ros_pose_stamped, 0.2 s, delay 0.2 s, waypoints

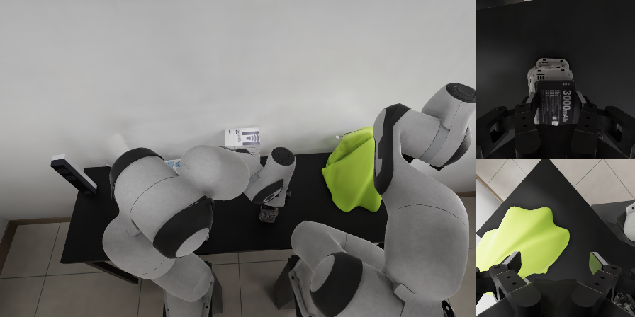R 241 -461 351, 2 -2 -100, -72 70 -3, 85. L 253 -86 105, -1 6 -100, 16 98 6, 46. Camera -169 33 1129, 52 -1 -85, -6 -100 -2
right_pose: {position: {x: 0.2410, y: -0.4612, z: 0.3509}, orientation: {x: -0.389, y: 0.921, z: -0.013, w: 0.005}}
right_gripper: {position: 0.0850}
left_pose: {position: {x: 0.2526, y: -0.0863, z: 0.1050}, orientation: {x: -0.082, y: -0.996, z: -0.029, w: 0.006}}
left_gripper: {position: 0.0456}

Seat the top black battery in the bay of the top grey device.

right_pose: {position: {x: 0.2410, y: -0.4610, z: 0.3506}, orientation: {x: -0.394, y: 0.919, z: -0.014, w: 0.005}}
left_pose: {position: {x: 0.2538, y: -0.0881, z: 0.1034}, orientation: {x: -0.081, y: -0.996, z: -0.029, w: 0.005}}
left_gripper: {position: 0.0053}
